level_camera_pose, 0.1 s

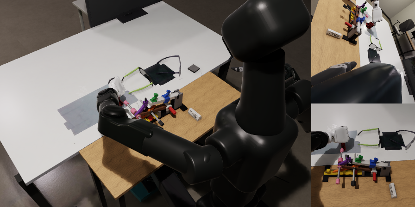R 337 856 1023, -88 47 -6, -40 -67 62, 26, tips -31 85 170, -32 134 177, -33 99 117, -52 101 114, -69 103 109. L -208 998 981, -51 70 50, 70 0 71, 20, tips -7 90 172, -7 133 184, 6 98 122, 25 101 123, 44 103 122. Camera 1054, 0 74 68, 100 0 0
R584714506412547494460433562026t500500500i500500500m500500500r500500500l500500500 L448750495449570550570500571020t500500500i500500500m500500500r500500500l500500500

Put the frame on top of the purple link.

R584714506412547494460433562032t500501500i500499500 L448745496449570550570500571000
